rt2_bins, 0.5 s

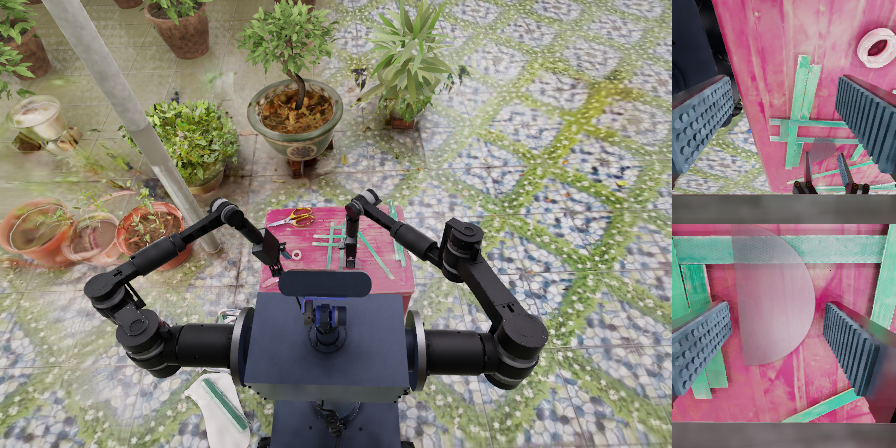R 475 -51 19, 1 0 -100, 100 -6 1, 62. L 392 188 113, 0 -33 -94, 100 1 0, 68. Camera -198 -40 1317, 54 4 -84, 3 -100 -2

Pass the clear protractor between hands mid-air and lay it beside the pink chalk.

0 127 129 125 129 128 130 59 128 128 128 128 128 128 44
